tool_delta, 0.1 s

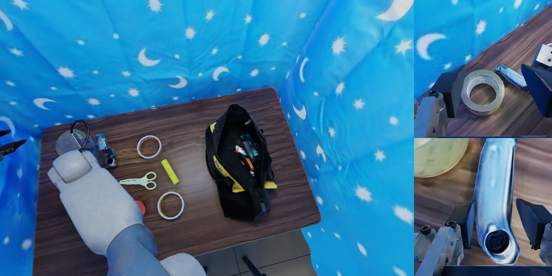R -391 723 200, -25 89 38, 85 0 53, 44. L -526 491 183, 37 62 69, 88 0 -47, 60. Camera 758, 0 94 35, 100 0 0

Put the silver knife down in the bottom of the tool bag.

R509514469500502501456 L500500500500500500499
